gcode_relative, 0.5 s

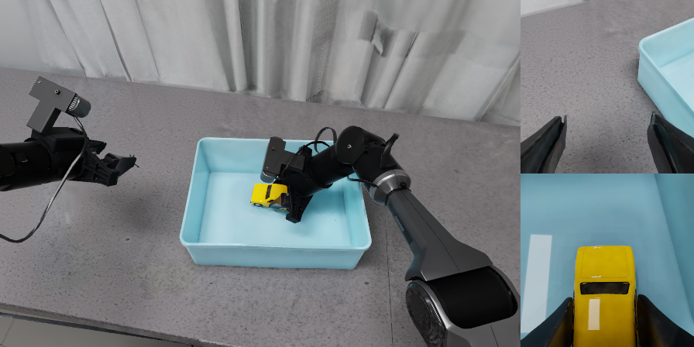R 427 8 35, 13 57 -81, 99 -4 13, 44. L 355 278 186, 72 -25 -64, -34 -94 -2, 59. Camera 3 -29 636, 62 11 -78, 17 -99 0

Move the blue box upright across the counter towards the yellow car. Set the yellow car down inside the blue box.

T1 G91 G1 X-1.2 Y0.0 Z-12.0 A0.1 B0.0 C-0.3 S36.4
T2 G91 G1 X13.0 Y-51.9 Z8.1 A4.6 B-1.2 C-16.0 S65.0
